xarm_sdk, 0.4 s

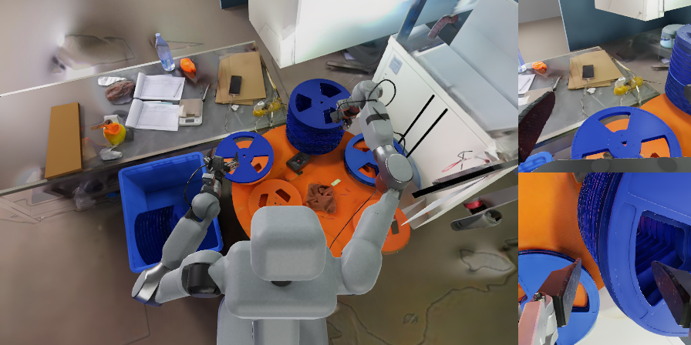R 737 -308 293, 28 9 -96, 91 31 29, 62. L 539 210 370, 95 -15 -26, -15 -99 0, 100. Camera -136 49 1463, 46 1 -89, 1 -100 -1
right.set_servo_cartesian([737.3, -308.4, 293.2, 162.9, 0.3, 108.6])
right.set_gripper_position(521)
left.set_servo_cartesian([538.7, 210.0, 369.9, 179.9, -74.7, -8.6])
left.set_gripper_position(850)

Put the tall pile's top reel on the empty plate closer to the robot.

right.set_servo_cartesian([745.8, -305.0, 260.8, 163.2, 0.3, 108.5])
right.set_gripper_position(528)
